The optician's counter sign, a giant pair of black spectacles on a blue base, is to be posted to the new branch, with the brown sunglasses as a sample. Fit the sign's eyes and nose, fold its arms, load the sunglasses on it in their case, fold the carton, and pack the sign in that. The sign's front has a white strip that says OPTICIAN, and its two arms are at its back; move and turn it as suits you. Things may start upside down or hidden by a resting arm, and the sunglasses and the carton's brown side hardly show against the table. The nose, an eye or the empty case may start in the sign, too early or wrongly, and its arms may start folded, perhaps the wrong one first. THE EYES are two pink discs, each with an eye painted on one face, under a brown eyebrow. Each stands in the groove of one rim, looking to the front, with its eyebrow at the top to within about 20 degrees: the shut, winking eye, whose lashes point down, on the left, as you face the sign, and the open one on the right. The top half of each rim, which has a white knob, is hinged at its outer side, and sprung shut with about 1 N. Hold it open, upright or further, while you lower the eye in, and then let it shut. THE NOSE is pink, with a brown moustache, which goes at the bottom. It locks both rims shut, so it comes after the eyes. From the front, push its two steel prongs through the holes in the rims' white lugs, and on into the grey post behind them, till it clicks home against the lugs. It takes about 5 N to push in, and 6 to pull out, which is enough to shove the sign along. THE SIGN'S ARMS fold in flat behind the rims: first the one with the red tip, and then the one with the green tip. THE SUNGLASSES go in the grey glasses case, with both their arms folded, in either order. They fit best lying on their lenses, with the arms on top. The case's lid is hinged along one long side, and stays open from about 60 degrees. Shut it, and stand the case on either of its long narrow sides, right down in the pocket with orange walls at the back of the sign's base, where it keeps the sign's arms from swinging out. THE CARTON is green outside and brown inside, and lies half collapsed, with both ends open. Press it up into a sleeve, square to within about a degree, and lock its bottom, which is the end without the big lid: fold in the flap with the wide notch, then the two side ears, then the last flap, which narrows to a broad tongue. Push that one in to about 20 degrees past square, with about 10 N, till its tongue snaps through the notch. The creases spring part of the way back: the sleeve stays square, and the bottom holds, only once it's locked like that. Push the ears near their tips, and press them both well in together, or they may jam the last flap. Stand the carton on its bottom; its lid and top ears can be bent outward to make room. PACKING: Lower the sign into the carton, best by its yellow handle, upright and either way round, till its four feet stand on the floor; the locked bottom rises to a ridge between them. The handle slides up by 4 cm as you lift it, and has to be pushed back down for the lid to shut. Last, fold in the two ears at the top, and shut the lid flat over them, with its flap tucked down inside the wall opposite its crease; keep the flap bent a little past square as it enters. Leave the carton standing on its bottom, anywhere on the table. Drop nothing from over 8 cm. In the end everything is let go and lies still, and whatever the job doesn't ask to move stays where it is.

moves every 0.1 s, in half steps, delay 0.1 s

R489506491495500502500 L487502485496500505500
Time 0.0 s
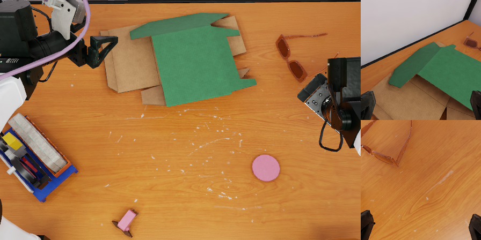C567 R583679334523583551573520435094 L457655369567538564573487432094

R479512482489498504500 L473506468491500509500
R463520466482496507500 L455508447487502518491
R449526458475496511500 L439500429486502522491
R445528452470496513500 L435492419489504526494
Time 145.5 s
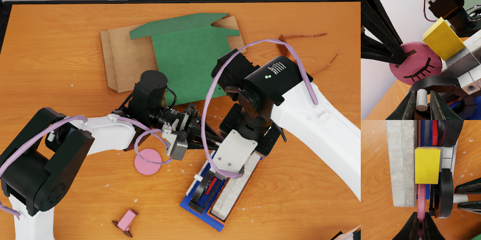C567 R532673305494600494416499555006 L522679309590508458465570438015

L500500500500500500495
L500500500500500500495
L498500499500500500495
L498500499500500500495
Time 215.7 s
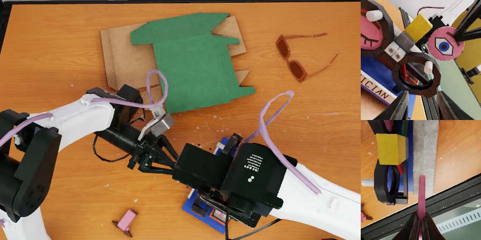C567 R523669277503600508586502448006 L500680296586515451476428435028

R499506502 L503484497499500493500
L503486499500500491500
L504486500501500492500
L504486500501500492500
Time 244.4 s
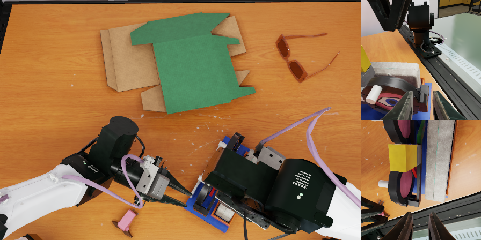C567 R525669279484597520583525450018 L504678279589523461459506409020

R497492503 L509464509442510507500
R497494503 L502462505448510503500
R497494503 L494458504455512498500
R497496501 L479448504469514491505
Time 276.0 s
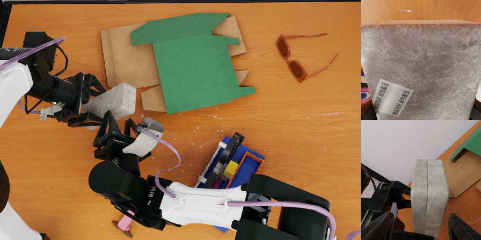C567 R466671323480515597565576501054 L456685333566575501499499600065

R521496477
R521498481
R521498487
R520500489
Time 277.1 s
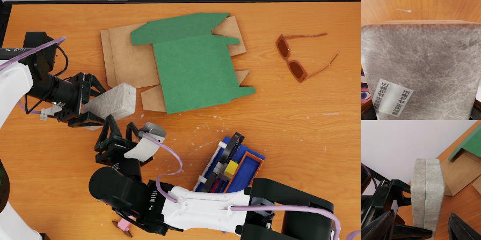C567 R467671321481516597565576501054 L456685333566575501499499600065

R509498495
R505500498
R505504498
R505502498
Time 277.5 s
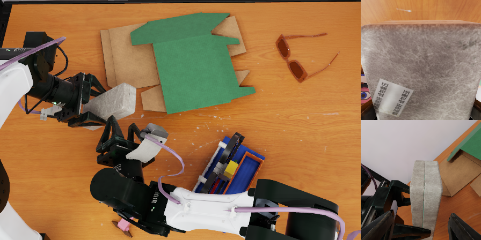C567 R468670320481516597565576500054 L456685333566575501499499600065

R505502498
R505502498
R505502498
R505502498
R503502497
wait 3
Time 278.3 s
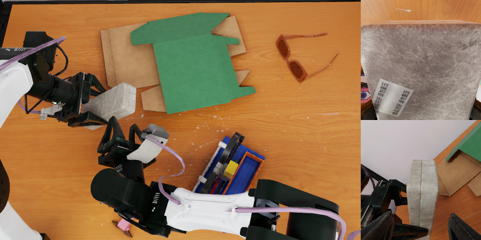C567 R469671320482516597566575500054 L456685333566575501499499600065

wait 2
L478500506
L456500511
R515498505496500500500 L432500516
R530498511491500500500 L410502515
R543496517488500501500 L406502509497504503490
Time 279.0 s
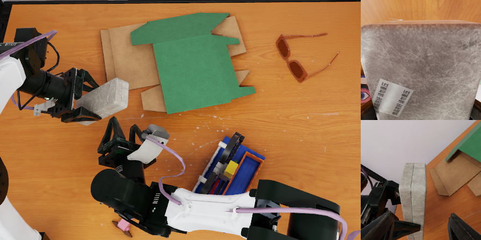C567 R469670319482517597566575499054 L450684337566575503497498600065

R530498516490498502500 L438502497497508503490
R545504527485498504500 L452502485498512505490
R559512530479496502500 L458504477497516507490
R578514537475494502500 L451504478498518510490
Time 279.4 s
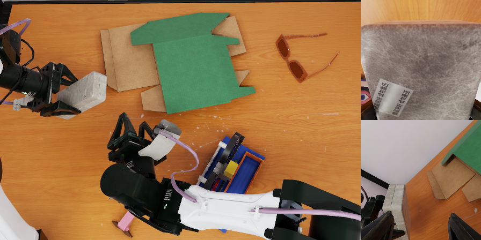C567 R474667320482520596564576497054 L440684340567574505496497600065

R561506529479496504500 L453508482498514510490
R558506528478494506500 L460510471499518513490
R557514525476492505500 L471510461499524517490
R571524527471492502500 L477508459502528521490
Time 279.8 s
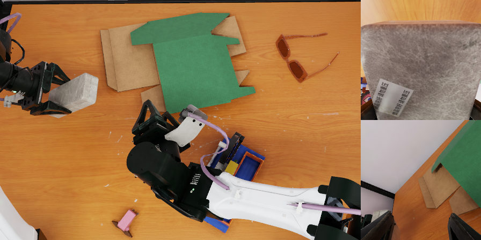C567 R488665326482528594562578488054 L434684340566575502503494600065

R559518526477494503500 L479506464501524518490
R557512525476492505500 L479504462503526519490
R556518522474490504500 L481502459504528519490
R569522526471490502500 L481500454507532523490
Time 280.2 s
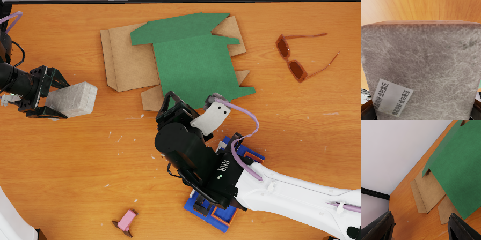C567 R499665330481537591559578481054 L433685337562579498514492599065

R558516523477492503500 L484498458506526522490
R556514521476492505495 L485496454506528522490
R555518518472490503495 L486492448506528522490
R566520523470490504500 L488494444507532525490
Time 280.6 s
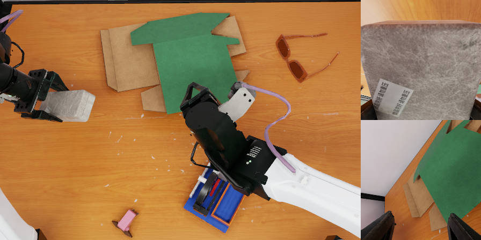C567 R510664334480545587557578474052 L431686335556583496525488596065

R556516521475492502500 L489494447504528521490
R551514518476490505500 L490496449506530522490
R551514518474486504500 L488498449506530522490
R563512526473486506500 L489502445507534525490
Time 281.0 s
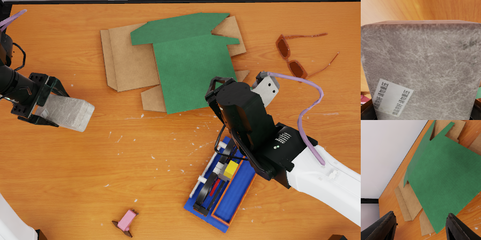C567 R522665337479554582555575464050 L430686331550586494536486592065

R552502525481488504500 L488498453506528522490
R541496525482486507500 L492500459507530523490
R539494526482482507500 L495504461509530524490
R555496533481484509500 L500510456510534526490
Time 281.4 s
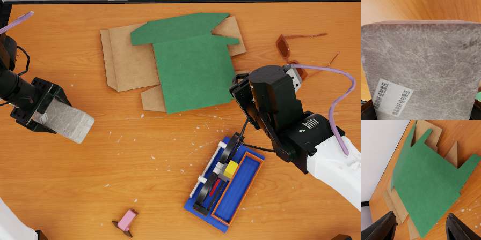C567 R533668340480563575553572455050 L430686328545589491546486587065

R545498531484488506500 L497508462509528524490
R541510527483484508495 L499508467512528523490
R538522528482482507495 L502512470513528525490
R554530535477484507500 L508518466513530525490
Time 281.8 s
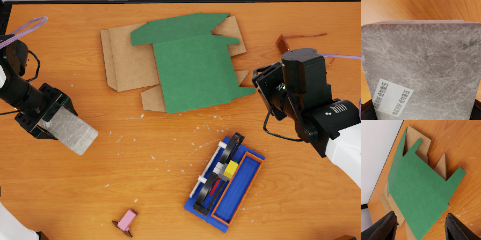C567 R544667343476569569551569449047 L433687323537592489559486580065

R548524534482488505500 L506514472511526525490
R543522532483484508500 L504514476512526523490
R543522532483484510500 L506518476513526525490
R557526538480484511500 L513522471515530526490
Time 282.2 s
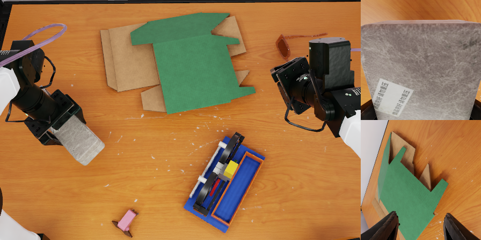C567 R555672346474575561549565442046 L437690320530595489569486571065

R550524535483488508500 L509516475514526524490
R548526530483486508500 L505514478515524524490
R547526527483484510500 L504516482515524524490
R561528536480486511500 L511522476516528527490
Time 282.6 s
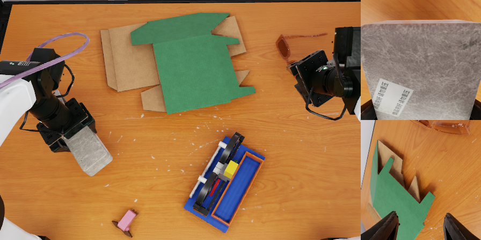C567 R565675350473580554548560436046 L442692317523597490578488561065

R554526531484488511500 L506518481514524524490
R554532526483488510500 L504518482515524524490
R553532523482486512500 L502518486517524525490
R564530533479488513500 L506520481518528528490
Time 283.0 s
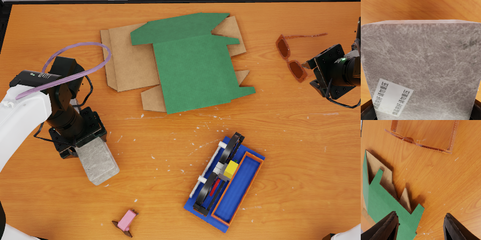C567 R575679354470584546546555430046 L447695313516598491585490551065

R556528527484490512500 L503514484515524524490
R556534521481490513495 L492514492515516520490
R552532516481488513495 L480516500512508516490
R557530525480488515500 L478518501512506516490
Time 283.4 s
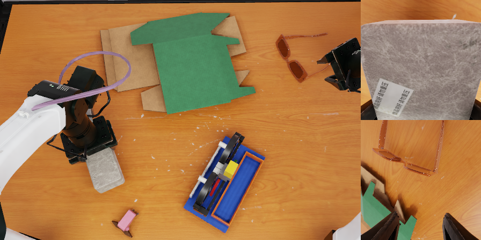C567 R586682358468587539546549426043 L451698311510599493591493541065

R552534521483490514500 L478514501511504516490
R546534509483492514500 L483524499511506516490
R531528505485492515500 L486530496511508516490
R525522507487492514500 L487536494508508517490
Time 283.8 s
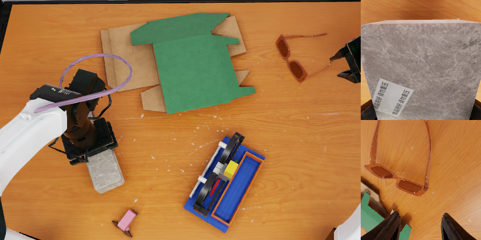C567 R595685362466589531545544423041 L451700311509599495592494540065

R520520509490492513500 L486534496509508515490
R514522504492494514500 L482526501509506515490
R506520501494496513500 L480528500506504516490
R500516500497496512500 L478528499506504516490
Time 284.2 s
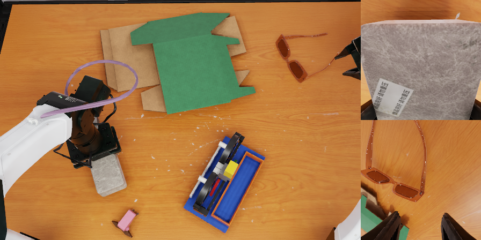C567 R599686363465590527546541422041 L452703310508600497593493537065

R498514504498496510500 L479530497504504515490
R499514506500496511500 L478532495504504515490
R499512506500496511500 L478528495504504515490
R500512509500496511500 L477528497504502515490
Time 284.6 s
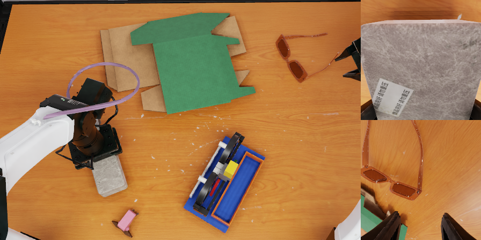C567 R599686362464590525546540421041 L452706310508600498593493536065

R500514509500496511500 L477522497504502515490
R500514509500498511500 L477520497502502514490
R499516508500498511500 L477516497502502514490
R499516508500498511500 L476514494502502516490
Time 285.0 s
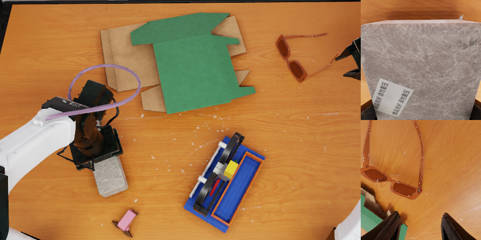C567 R599686362464590525546540421041 L452707310508600499593493536065

R499516508500498511500 L476514494502502516490
R499518508500498511500 L476514494502502514490
R499516508500498511500 L476514494502502514490
R499516508500498511500 L476514494502502514490
R500516509500498511500 L476514494502502514490
R499516508500498511500 L476514494502502514490
R499516508500498511500 L478510495501502513490
R500516509500498511500 L481508494500500511490
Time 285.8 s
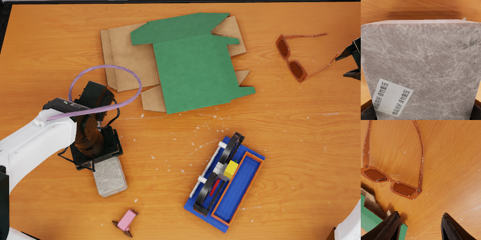C567 R599686362464590525546540421041 L452708311506600500593495535065

R500516509500498511500 L486506492499500508490
R500516509500498511500 L490506493
R500516509501498512500 L491504491
R500516509501498512500 L491504491
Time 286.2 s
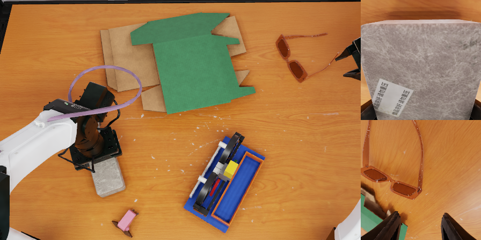C567 R599686362464590525546541421041 L450708311503600501594497535065

R499516506500498509500 L491504491
R499510506501498507500 L491506491
R499510506501498507500 L491504491
R499510506501498507500 L491504491
R499510506501498507500 L492504492
R499510506502498505500 L492504492
R499510506502498505500 L491504491
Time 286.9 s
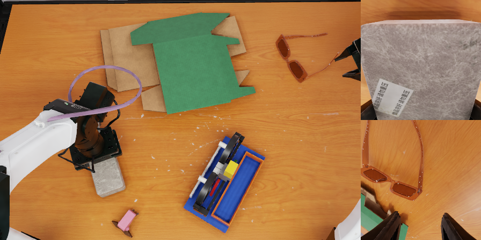C567 R599687362462589525546541421041 L450708311503600501594497535065

R501508507 L492504492
R502508505 L491506491
R502508505 L492504492
R502508505 L492504492
R502508505 L491504491
R502508505 L491504491
R502508505 L491504491
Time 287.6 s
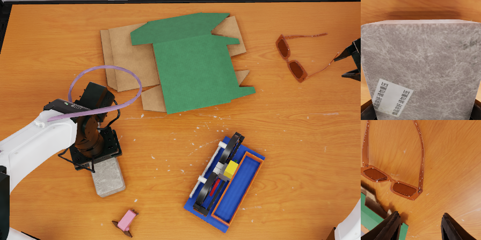C567 R598687363461589525545542421041 L450708311503600501594497535065

R502504505 L492504492
R500500504 L491504491
R500496504 L492504492
R500496504 L492504492
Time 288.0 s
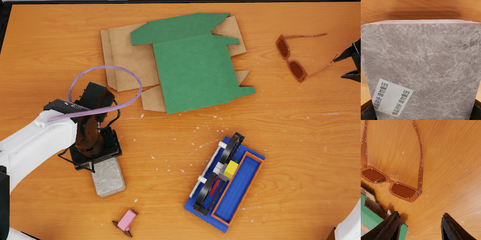C567 R599689363460588524545542421041 L450708311503600501594497535065

R501496503 L492504492
R501496503 L492504492
R501496503 L492504492
R501496503 L492504492
R501496503 L492504492
R501496503 L492504492
R501496503 L492504494
R501496503 L492504494
L492504494
L492504494
L492504494
L492504494
L493504495
L493504495
L495502496
L497502497
L496500498
L498500499
L499498502499500502505
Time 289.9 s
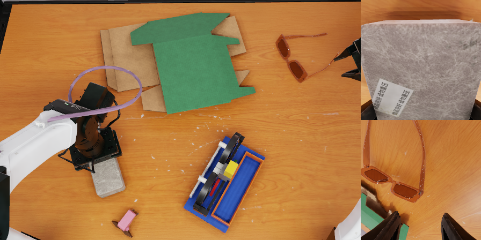C567 R599688363460588525545543422041 L450708310503600500594497535065

L501498503
L500498504499498502514
L502498505499498502511
L503498503500498500508
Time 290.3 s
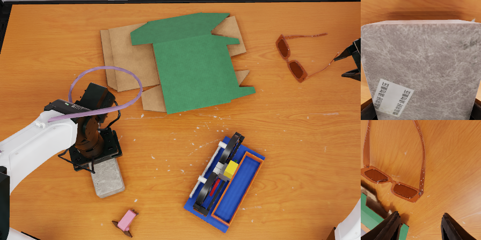C567 R599688363460588525545543422041 L450708310502600500594498534067

L505496504
L507496505
L507494505
L507486505
L507476505
L507468505
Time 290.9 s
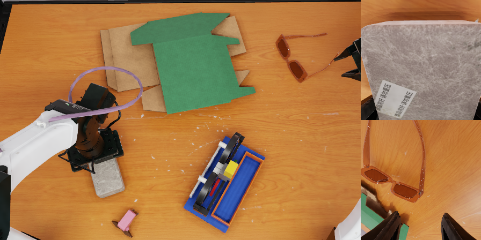C567 R599688363460588525545543422041 L450708310501600500594499534076

L508458508
L510458513
L512462518506500496500
L512466518507500494500
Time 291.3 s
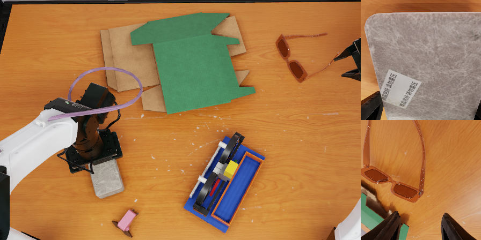C567 R599688363460588525545543422041 L449707308499600497594502534076

L512470518507500494500
L512472518507498494500
L513472521507498494500
L513472521507498494500
L511472520507498494500
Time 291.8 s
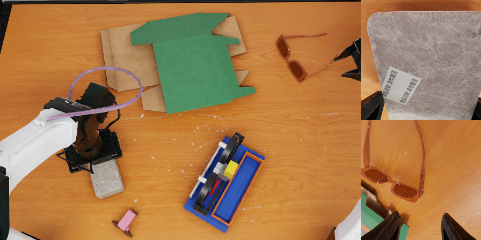C567 R599688363460588525545543422041 L449707308499600496594502534076

L513472521507498494500
L513474521509498495500
L513474521509498495500
L513474521510498493500
L513474521508498492500
L513474521508498492500
L513474521508498492500
L513474521508498492500
L513474521508498492500
L512476518507498494500
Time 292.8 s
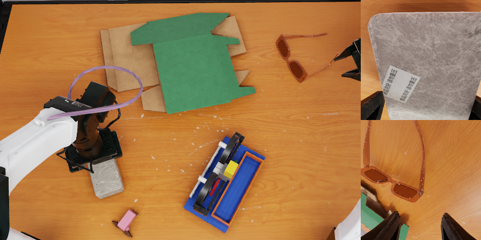C567 R599688363460588525545543422041 L449706309499600497594502534076

L511480514507498494500
L510480513507498494500
L509480515507498494500
L509480515507498494500
L510480513507498494500
L510482513507498494500
L510482513507498494500
L510482513505498493500
L510482513504498495500
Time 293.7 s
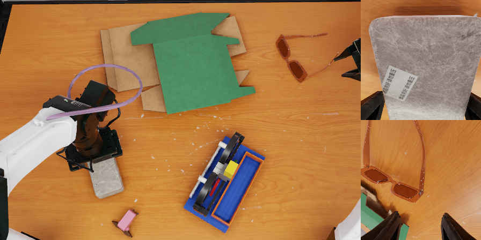C567 R599688363460588525545543422041 L449705309499600498594502534076

L510482513504498495500
L510482513505498493500
L510482513505498493500
L510480513505500493500
L509478510505500493500
L509476510505500493500
L509474510507500494500
L509474510507500494500
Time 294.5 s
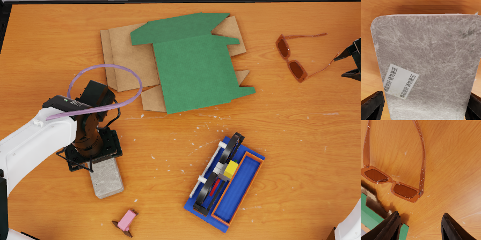C567 R599688363460588525545543422041 L449705309499600497594502534076

L509478510505500493500
L509480510504500495500
L509482510504500495500
L510482511504500495500
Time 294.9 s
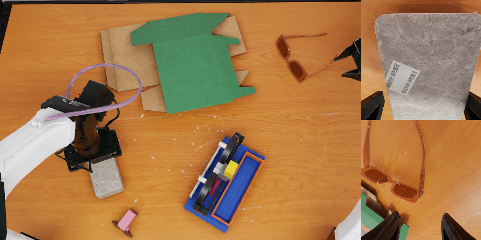C567 R599688363460588525545543422041 L449704309499600498594502534076

L510482513505500493500
L510482513505500493500
L510482513505500493500
L510482513505500493500
L510482513505500493500
L510484513504500495500
L509488509
L505494502
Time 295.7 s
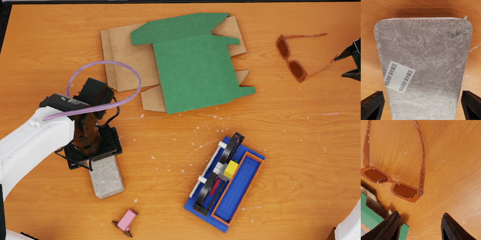C567 R599688363460588525545543422041 L450703310500600500594500534076

hold
hold
hold
hold
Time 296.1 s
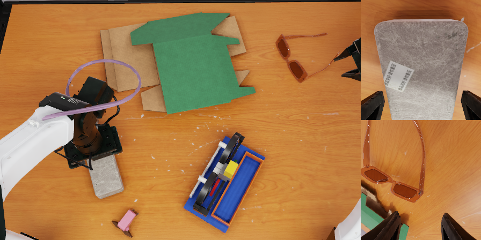C567 R599688363460588525545543422041 L450702310500600500594500534076

L503500499
L500502500
L500504500
L498508499
L498508499
L496510498
L497510497
L497510497
L497510497
L497510497
L497510497
L497510497
L497510497
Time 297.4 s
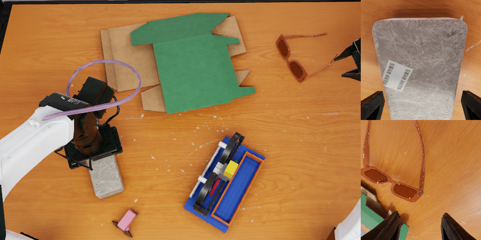C567 R599688363460588525545543422041 L450702310501600499594499534076

L497508497
L498504499
hold
hold
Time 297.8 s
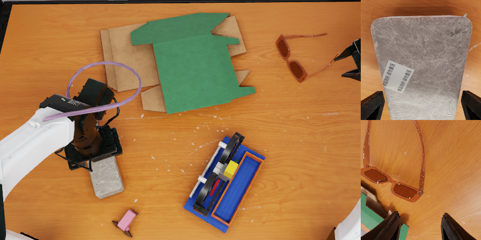C567 R599688363460588525545543422041 L450703310501600499594499533076

L498502499500500500495
L498502499500500500495
L498502499500500500492
L498502499500500500492
L500500500500500500492
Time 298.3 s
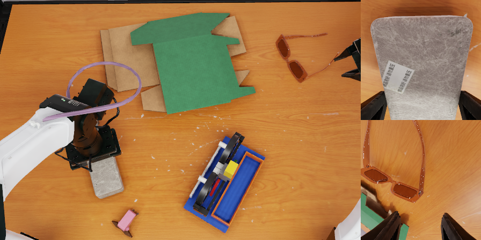C567 R599688363460588525545543422041 L450703309501600499594499533068

L500500500500500500492
L500500500500500500495
L500500500500500500495
L500500500500500500506
